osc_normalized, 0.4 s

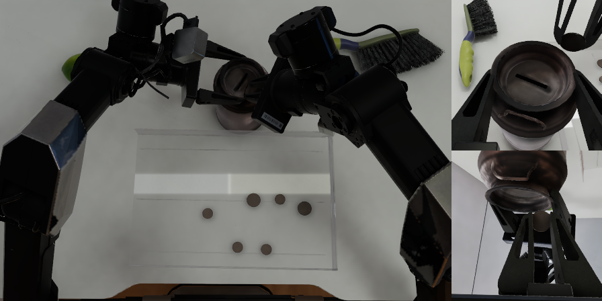R 373 -30 185, 31 52 -79, -91 41 -9, 18. L 406 -7 151, -10 -96 -26, -99 10 0, 67. Camera 103 1 876, 25 1 -97, 0 -100 -1

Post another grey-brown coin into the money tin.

[0.082, 0.006, -0.068, 0.064, 0.085, -0.105, 0.93, 0.000, 0.000, 0.000, 0.000, 0.000, 0.000, -0.25]
